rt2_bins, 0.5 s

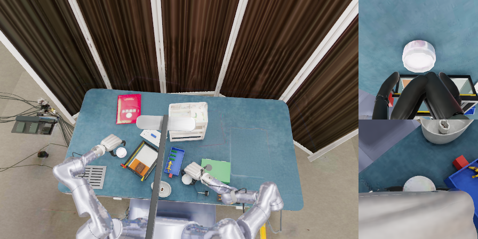R 285 -76 25, -42 38 -82, 68 74 -1, 58, tips -17 90 124, -32 133 145, -31 74 86, -43 74 67, -58 71 57. L 417 333 58, -25 -42 -87, 87 -49 -2, 64, tips 25 86 130, 45 136 145, 34 77 77, 47 83 63, 62 81 51. Camera 10 -39 1320, 45 3 -89, 8 -100 1

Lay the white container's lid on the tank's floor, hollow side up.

0 128 127 140 129 127 128 220 128 128 128 128 128 128 128 128 128 128 128 128 128 128 128 128 128 128 128 128 128 65 128 128 128 128 128 128 128 128 128 128 128 128 128 128 128
